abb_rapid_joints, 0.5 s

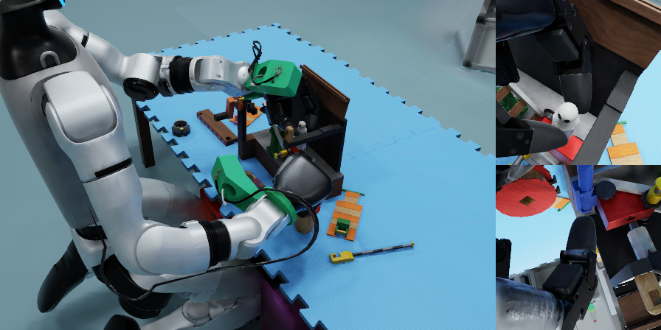R joints 0 -33 8 17 -39 -25 -20, 315 -159 89, 41 47 -78, 76 30 58, 51, tips 3 55 128, 0 115 121, -42 46 51. L joints -56 -9 -35 35 13 56 4, 379 -100 148, -1 -64 -77, -100 8 -5, 17, tips -4 -77 126, -5 -101 122, -46 -48 60. Camera -94 -681 655, 41 67 -62, 85 -53 0
T_ROB_R: MoveAbsJ [-0.4,-33.5,8.2,16.5,-39.3,-24.7,-20.5], vmax, fine, tool0;
T_ROB_R: g_MoveTo 50.7;
T_ROB_R: Set_thumb [3.0,54.8,127.8];
T_ROB_R: Set_index [0.2,114.8,120.9];
T_ROB_R: Set_middle [-42.2,45.9,51.0];
T_ROB_L: MoveAbsJ [-56.3,-8.5,-34.7,35.3,13.1,55.6,3.7], vmax, fine, tool0;
T_ROB_L: g_MoveTo 17.0;
T_ROB_L: Set_thumb [-4.1,-77.2,126.5];
T_ROB_L: Set_index [-5.2,-101.2,122.1];
T_ROB_L: Set_middle [-46.1,-47.8,60.0];

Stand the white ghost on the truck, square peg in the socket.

T_ROB_R: g_MoveTo 57.4;
T_ROB_R: Set_thumb [3.1,55.3,127.8];
T_ROB_R: Set_index [0.4,114.3,120.8];
T_ROB_R: Set_middle [-42.2,45.9,50.9];
T_ROB_L: MoveAbsJ [-56.0,-9.0,-34.2,36.8,12.9,54.3,4.4], vmax, fine, tool0;
T_ROB_L: g_MoveTo 0.0;
T_ROB_L: Set_thumb [-4.1,-77.1,126.5];
T_ROB_L: Set_index [-5.2,-101.4,122.1];
